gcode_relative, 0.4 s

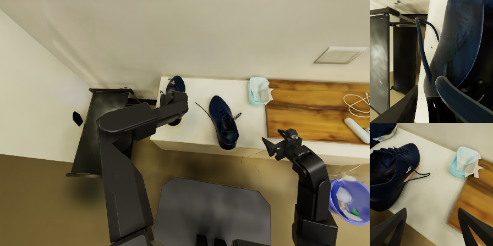R 421 -174 146, 70 44 -56, 57 -82 8, 73. L 531 324 67, 13 51 -85, 22 -85 -48, 47. Camera 203 122 795, 32 11 -94, 16 -98 -6

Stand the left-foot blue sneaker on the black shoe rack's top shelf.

T1 G91 G1 X-12.2 Y41.5 Z17.2 A-5.2 B6.9 C21.8 S60.6
T2 G91 G1 X0.0 Y1.3 Z-0.4 A0.0 B0.0 C0.0 S0.0
